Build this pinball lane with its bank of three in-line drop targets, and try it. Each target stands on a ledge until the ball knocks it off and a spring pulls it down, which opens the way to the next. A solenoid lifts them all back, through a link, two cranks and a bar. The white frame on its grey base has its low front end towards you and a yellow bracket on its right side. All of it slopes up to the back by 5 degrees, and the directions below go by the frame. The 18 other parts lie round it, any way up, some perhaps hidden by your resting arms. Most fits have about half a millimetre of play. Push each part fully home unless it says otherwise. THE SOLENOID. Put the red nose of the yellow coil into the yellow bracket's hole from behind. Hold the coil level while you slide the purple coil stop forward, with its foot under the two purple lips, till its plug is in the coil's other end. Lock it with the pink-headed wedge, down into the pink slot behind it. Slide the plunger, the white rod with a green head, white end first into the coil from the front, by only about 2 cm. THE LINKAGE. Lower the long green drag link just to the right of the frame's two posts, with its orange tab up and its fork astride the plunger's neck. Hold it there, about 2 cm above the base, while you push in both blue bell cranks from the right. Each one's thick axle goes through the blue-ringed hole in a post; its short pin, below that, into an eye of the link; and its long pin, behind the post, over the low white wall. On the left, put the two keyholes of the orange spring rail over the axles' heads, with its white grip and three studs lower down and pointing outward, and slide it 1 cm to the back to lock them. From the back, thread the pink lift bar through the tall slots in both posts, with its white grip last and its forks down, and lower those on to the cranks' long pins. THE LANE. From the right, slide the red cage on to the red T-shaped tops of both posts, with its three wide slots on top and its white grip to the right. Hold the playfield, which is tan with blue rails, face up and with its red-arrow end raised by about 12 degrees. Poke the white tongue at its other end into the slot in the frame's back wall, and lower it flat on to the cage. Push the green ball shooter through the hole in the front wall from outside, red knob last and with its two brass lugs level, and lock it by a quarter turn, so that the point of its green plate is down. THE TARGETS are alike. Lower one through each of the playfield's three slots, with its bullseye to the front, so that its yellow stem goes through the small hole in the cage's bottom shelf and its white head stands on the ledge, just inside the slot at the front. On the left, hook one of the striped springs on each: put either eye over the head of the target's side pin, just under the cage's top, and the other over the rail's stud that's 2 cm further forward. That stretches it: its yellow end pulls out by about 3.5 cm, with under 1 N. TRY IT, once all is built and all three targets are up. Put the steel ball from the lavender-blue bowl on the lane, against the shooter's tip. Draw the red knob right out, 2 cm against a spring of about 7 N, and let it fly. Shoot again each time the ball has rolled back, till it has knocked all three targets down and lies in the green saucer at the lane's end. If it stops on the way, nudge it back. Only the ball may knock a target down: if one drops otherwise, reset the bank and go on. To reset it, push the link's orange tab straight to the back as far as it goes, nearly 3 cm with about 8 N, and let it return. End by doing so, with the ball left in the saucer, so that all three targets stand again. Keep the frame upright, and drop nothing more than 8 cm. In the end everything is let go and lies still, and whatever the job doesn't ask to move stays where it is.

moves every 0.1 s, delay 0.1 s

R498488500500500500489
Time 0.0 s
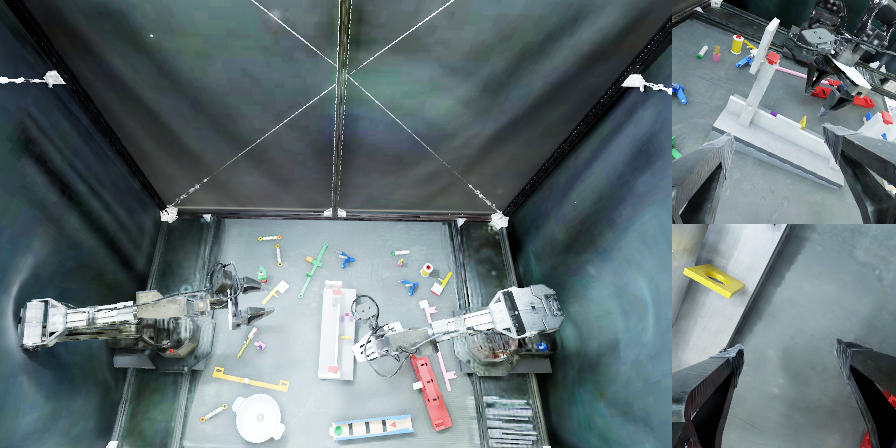C564 R532799300483597516587507549063 L465756323596522516523468408063

R495477500501500500489
R491455500501500501493
R488439500
R489431494497498505500
R490429490495496507500
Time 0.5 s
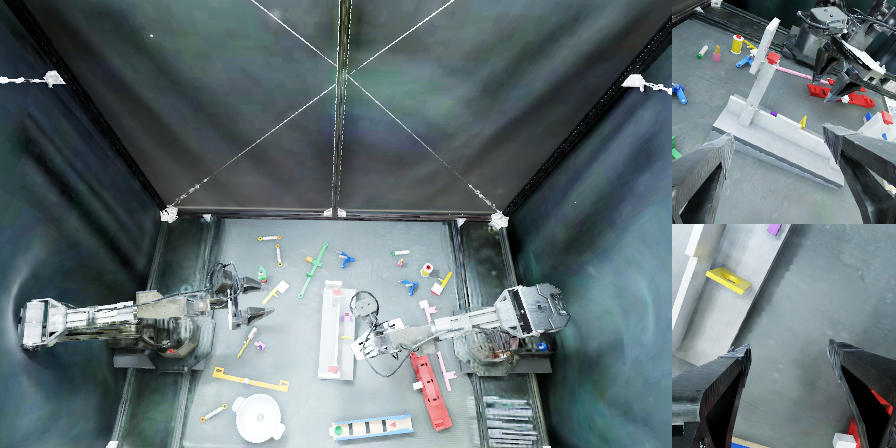C564 R532787300486597517587504549053 L465756323596522516523468408063

R489440481491491510500
R487452475489487512500
R484463471487486515500
R482467471487487516500
R481470471487487518500
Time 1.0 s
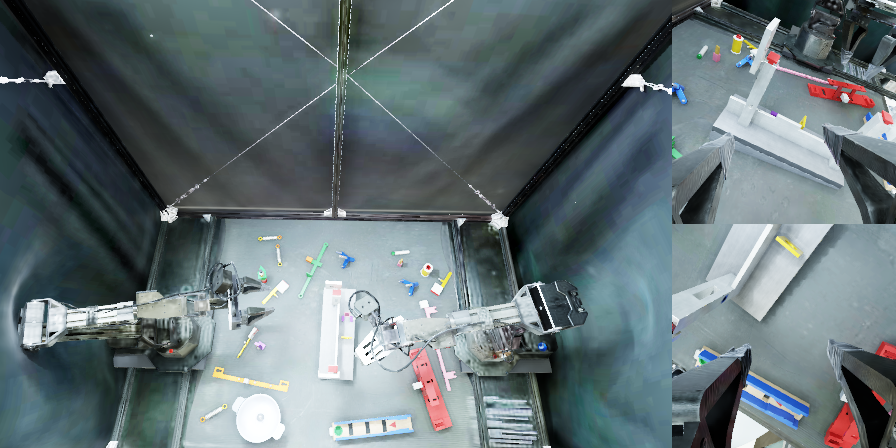C564 R528768290473596500577522560053 L465756323596522516523468408063

R481472472488488519500
R480472474489489520500
R482475476489490520500
R482474479490492521500
R481473481491493521500
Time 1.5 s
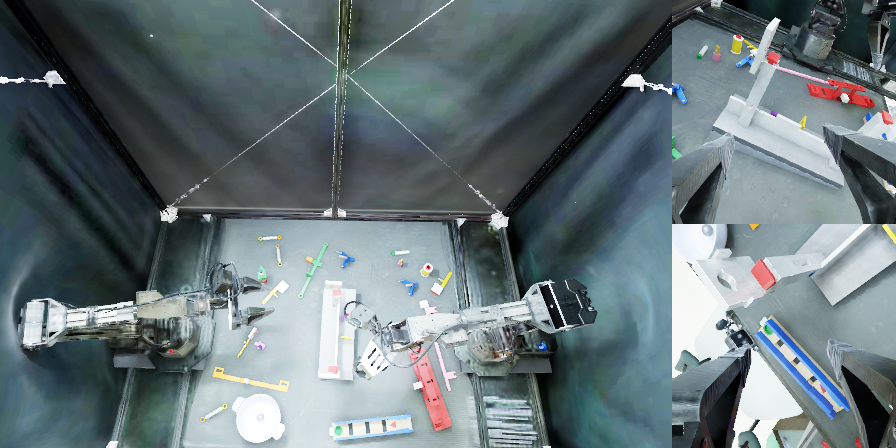C564 R521758278451584478555550566053 L465756323596522516523468408063

R481471485492495522500
R481469489492497523500
R482466494493500524500
R482465499494502525500
R484463505496504525500
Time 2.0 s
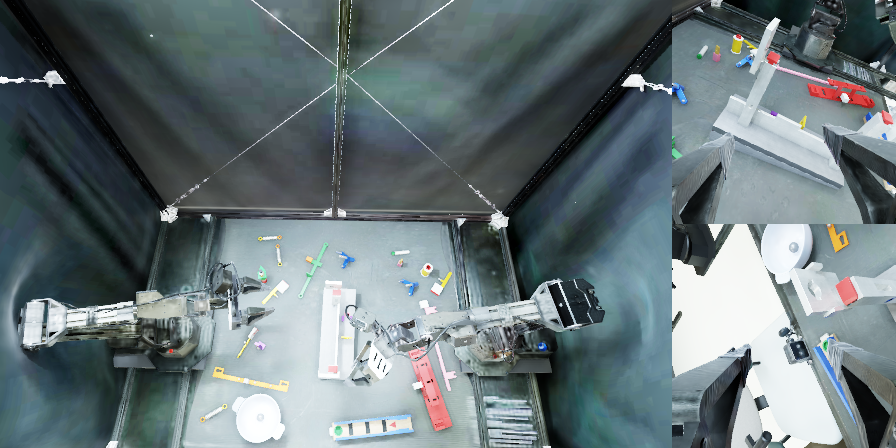C564 R513747272429562465531571563053 L465756323596522516523468408063

R485463511497506524500
R487464518498509523500
R489466523499512522500
R492469530500514520500
R495471534502516519500
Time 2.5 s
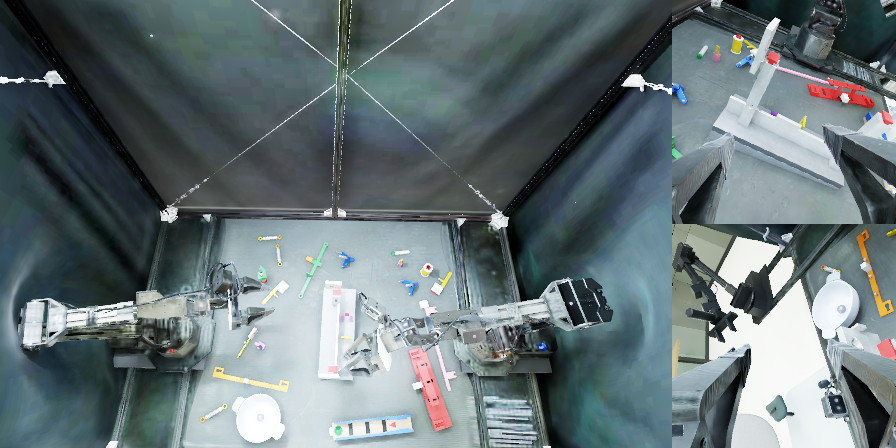C564 R507732278408531475511581558053 L465756323596522516523468408063

R499476540503518516500
R503479543504519514500
R503485530504514509500
R506490531503515506500
R509494535502517505500
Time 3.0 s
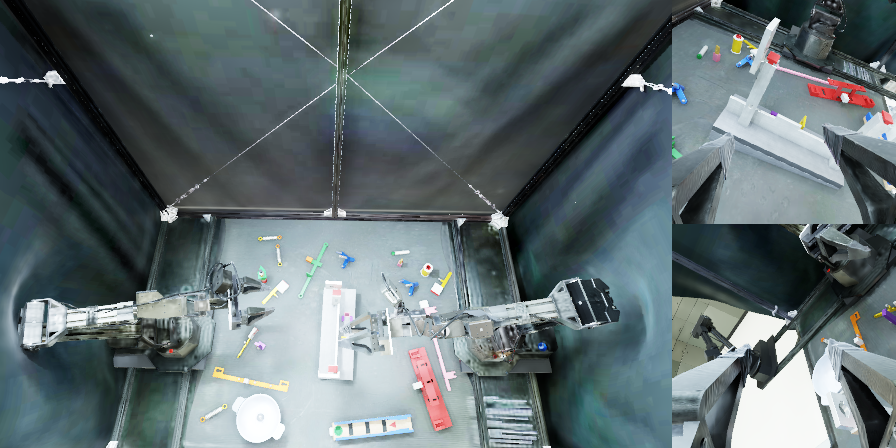C564 R506726293401515496510579560053 L465756323596522516523468408063

R508494529501514504500
R510496530503514503500
R513499534505516502500
R512499530504514502500
R515502530504514500500
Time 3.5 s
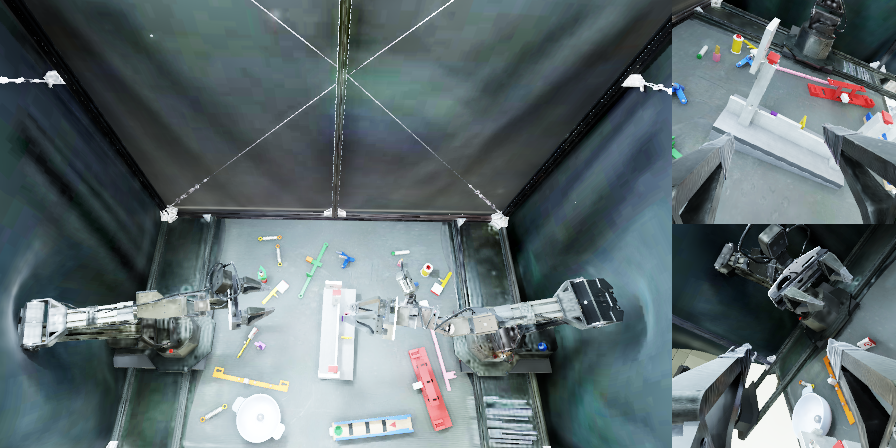C564 R510725307403511520520578560053 L465756323596522516523468408063

R518505532505515498500
R516504529505514498500
R518507529504514497500
R522509530504515495500
R521509527504514495500
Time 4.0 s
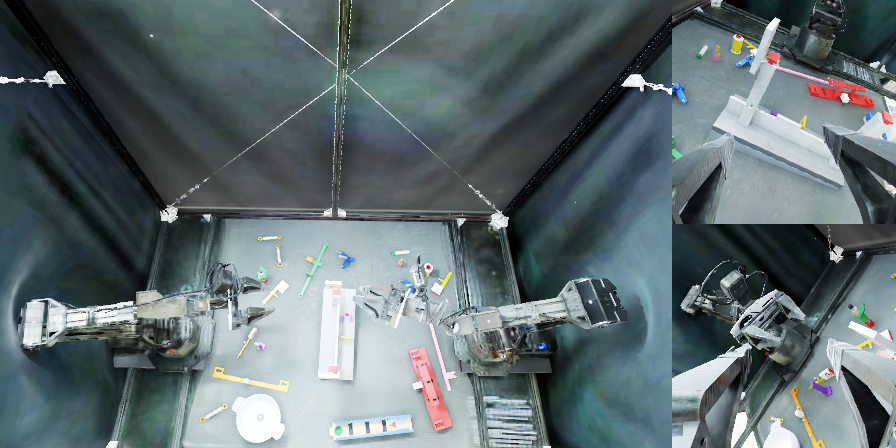C564 R518728320409512540535573558053 L465756323596522516523468408063

R522511527503514494500
R525513527504515493500
R523512524503513493500
R525514523503513492500
R527516523503513491500
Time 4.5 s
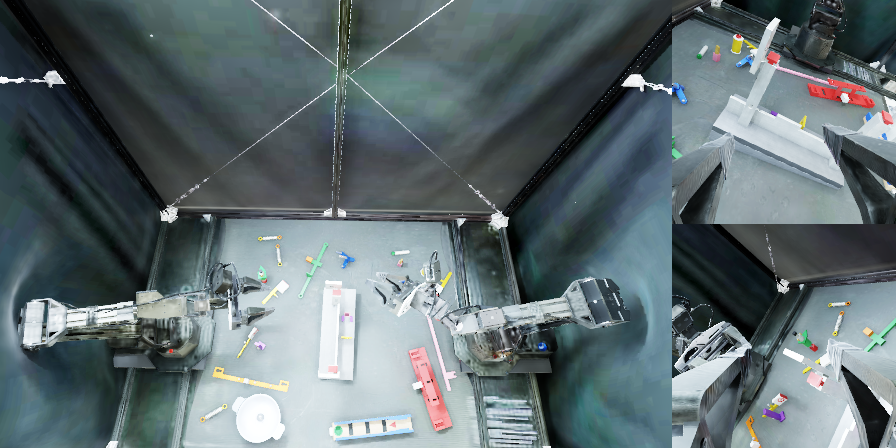C564 R528734332421518559554567552053 L465756323596522516523468408063

R525514521503512491500
R527515519502512490500
R531517519502512489500
R527515517502511490500
R528517515502511488500
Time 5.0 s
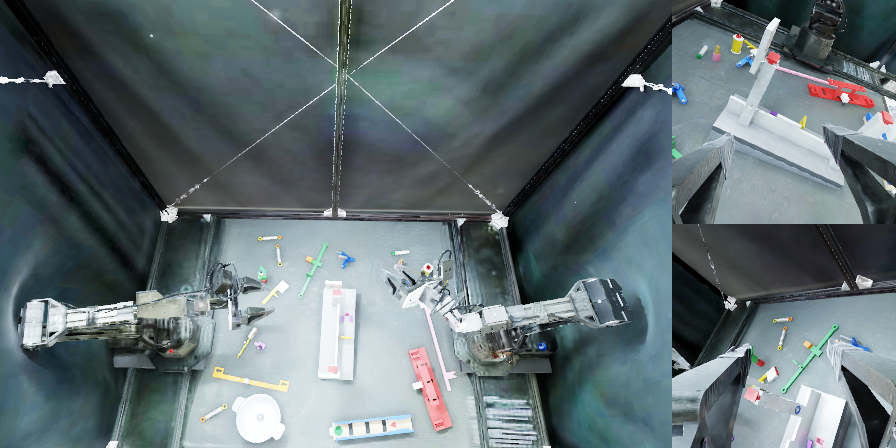C564 R540741340436526573571557542053 L465756323596522516523468408063

R531519515501511487500
R528517512501510488500
R528519511500510488500
R530522510500510486500
R527520509500509487500
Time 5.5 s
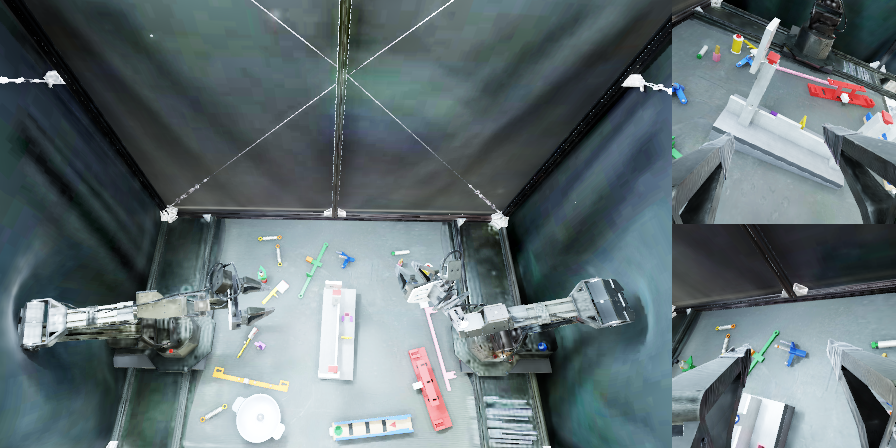C564 R553750346454536581586543530053 L465756323596522516523468408063

R528521507500509487500
R530523507500509486500
R527522505500508486500
R526525504499507486500
R527528504499508485500
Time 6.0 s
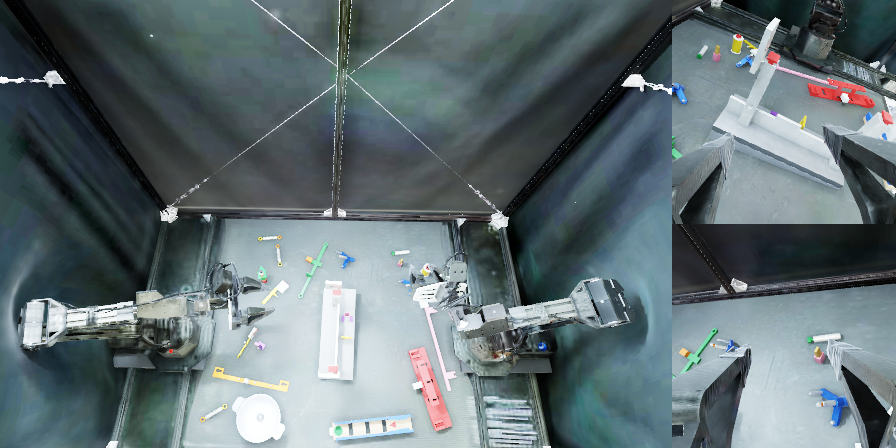C564 R565759349473544586595526517053 L465756323596522516523468408063

R526528504500508486500
R522531503501507487500
R519535503501506489500
R518539503501505489500
R513541502500503492500
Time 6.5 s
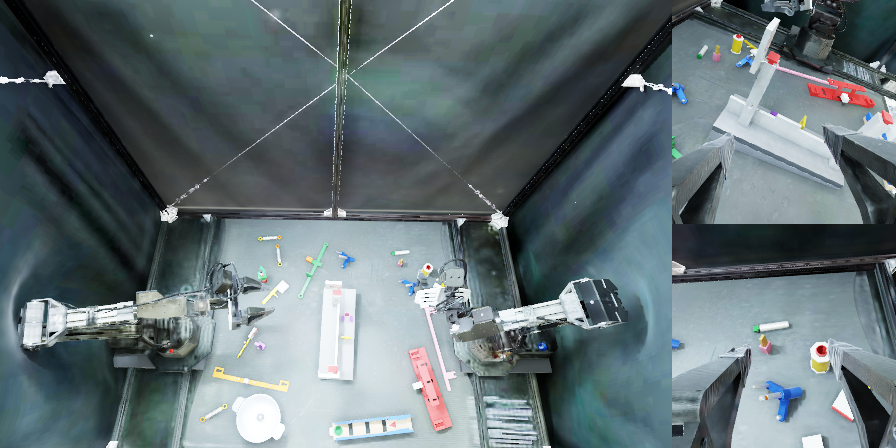C564 R576773350490547587599509507053 L465756323596522516523468408063

R508542501500501496500
R505539501
R503526501
R504521500500499497500
R506520500
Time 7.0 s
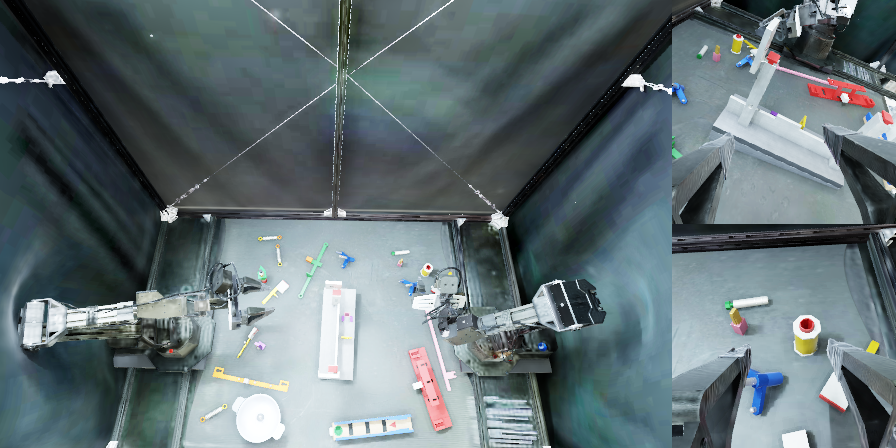C564 R579790350494548587600504504053 L465756323596522516523468408063

R506521500499499498500
R506518500
R504513500
R505510500499500498500
R505509500
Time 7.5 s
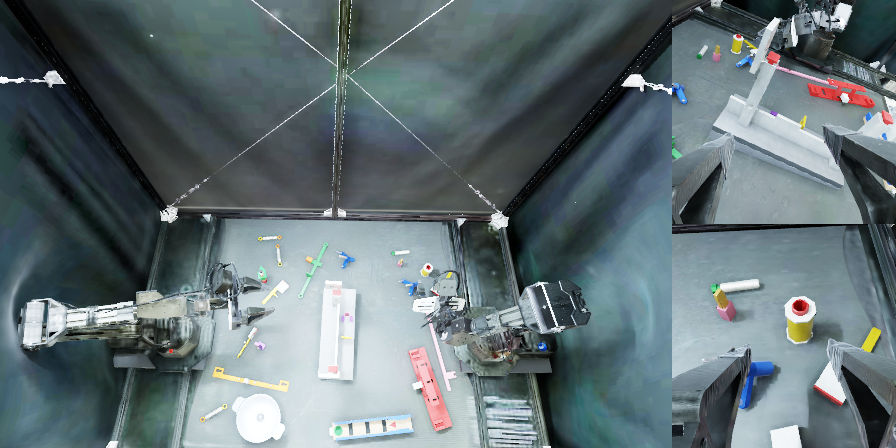C564 R580796350494550587600504505053 L465756323596522516523468408063

R506509500
R506508500
R505507500
R505507500499500498500
R504506500
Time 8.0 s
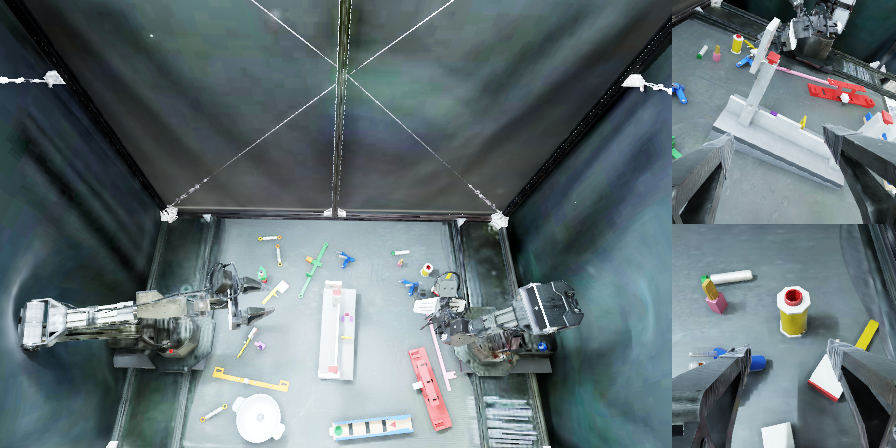C564 R582799350495551586600503504053 L465756323596522516523468408063

R503504500
R503502501
R503501501
R503501501
R503501501
R503501501
R503501501
R502501501
R502501501
R502500501
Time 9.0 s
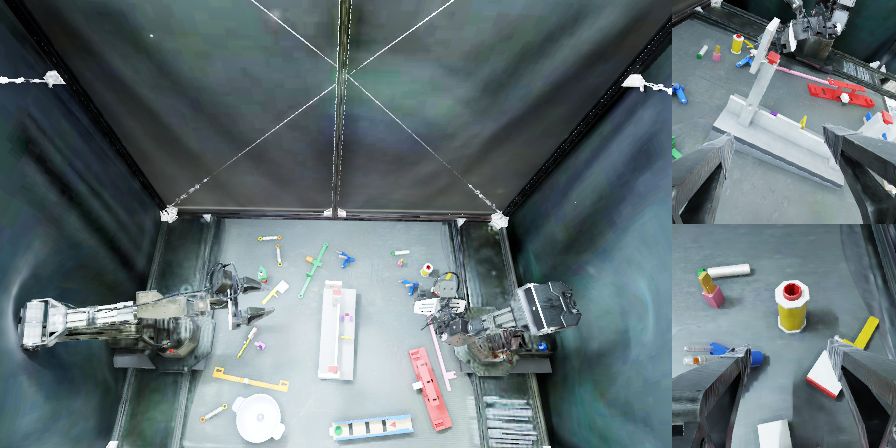C564 R582801350495552585600502505053 L465756323596522516523468408063

R502500501
R502500501
R502500501
R502500501
R502500501
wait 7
R501504506501499500489
R501506511502498499489
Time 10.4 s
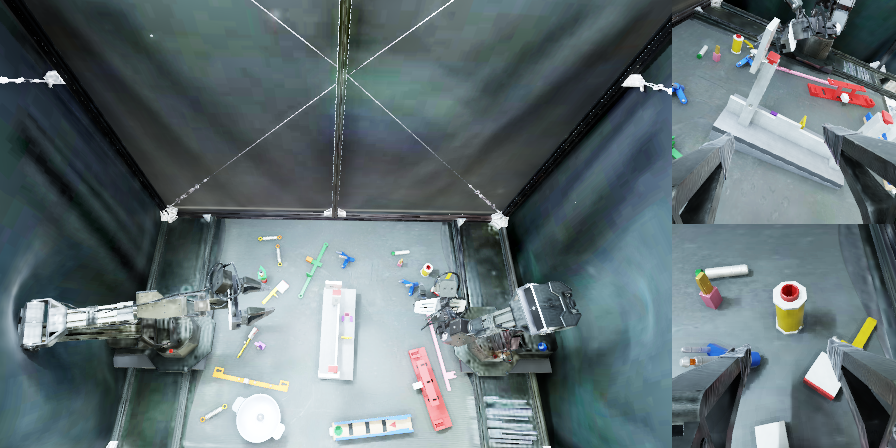C564 R583801350495551586600502505051 L465756323596522516523468408063

R501506509501498499494
R501505509
R500506508501498499500
R501506509
R500505507501498499500
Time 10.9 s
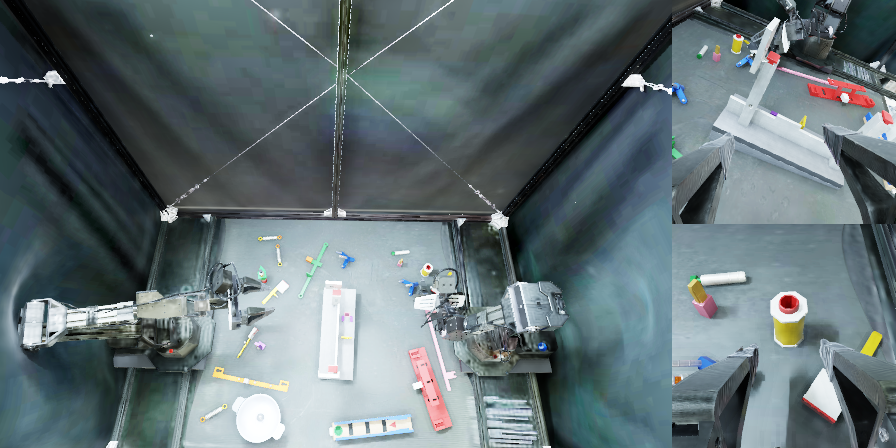C564 R583803355494549587600500507043 L465756323596522516523468408063

R500503504
R501503503
R501503504
R501504505
R501504506
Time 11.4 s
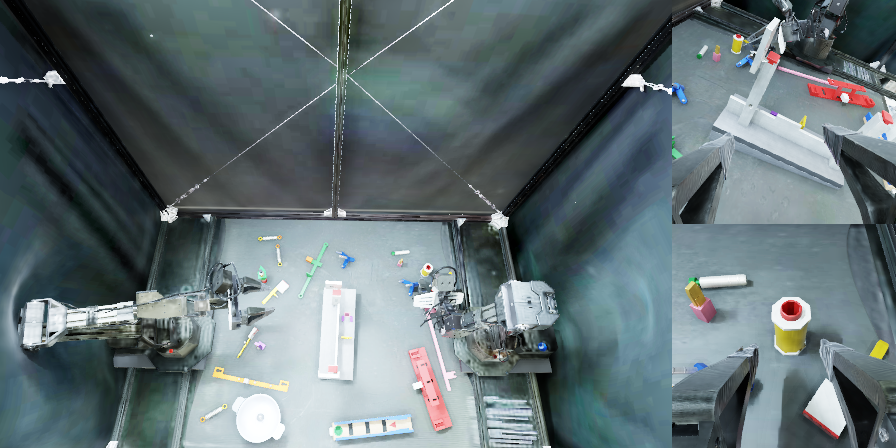C564 R583804357493548587600499509043 L465756323596522516523468408063

R500503503
R501502501
hold
hold
R501503503
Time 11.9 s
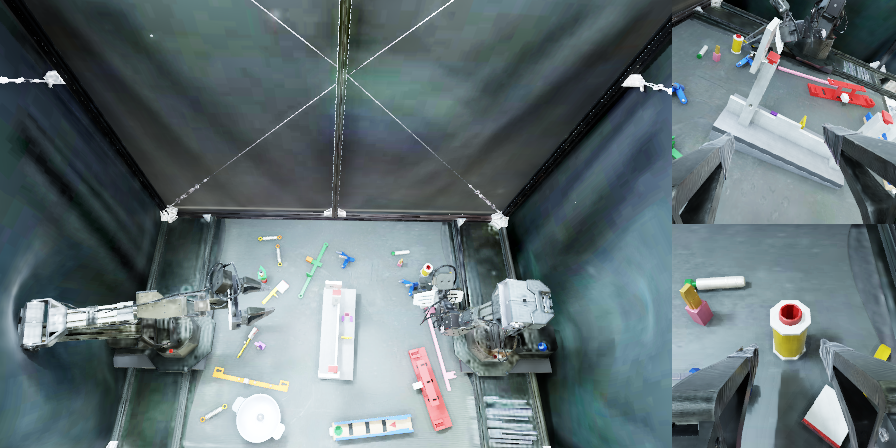C564 R583805358493548587600499509043 L465756323596522516523468408063

R500504507
R500506509
R500505509
R498504507
R497503507
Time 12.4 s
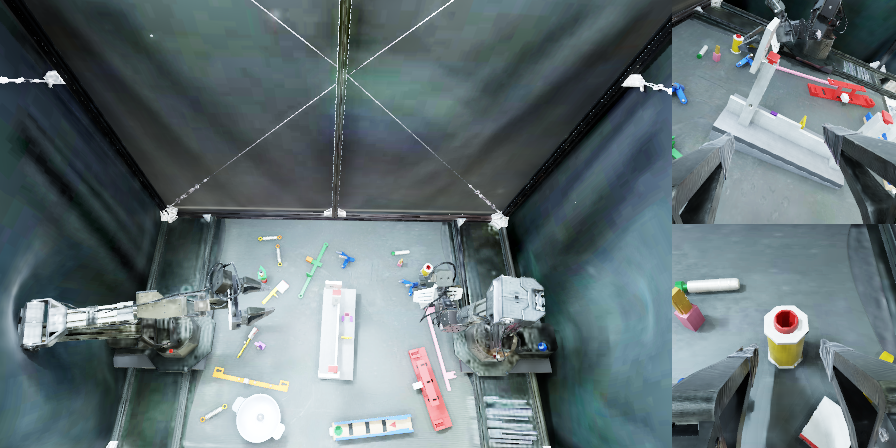C564 R584807361493548587600499508043 L465756323596522516523468408063

R497503506
R497503507
R495502506
R495501504
R495500502
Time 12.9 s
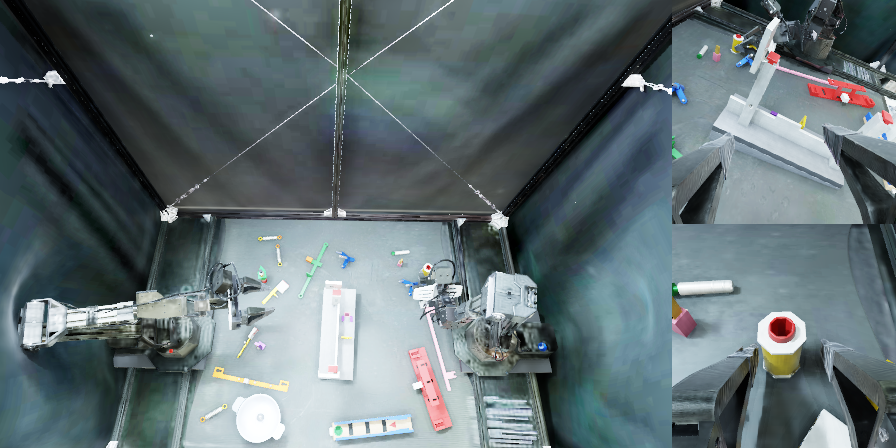C564 R584809364494549587600498509042 L465756323596522516523468408063

R495499501
R495499501
R495499501
R495499501
R495499501
R495498501
R497499501
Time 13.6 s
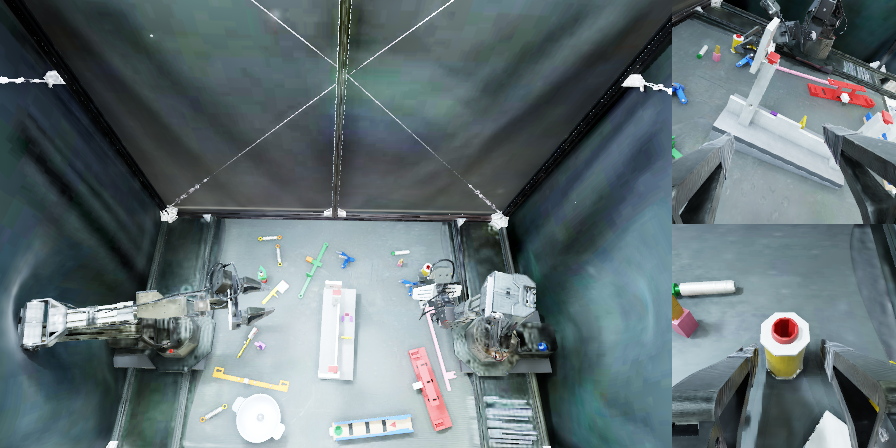C564 R584809364493549587600498509042 L465756323596522516523468408063

R498499500
R498499500
R498499500
R498499500
R498499500
R498499500
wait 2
R499499500500500500460
R499499501500500500460
R500500500500500500473
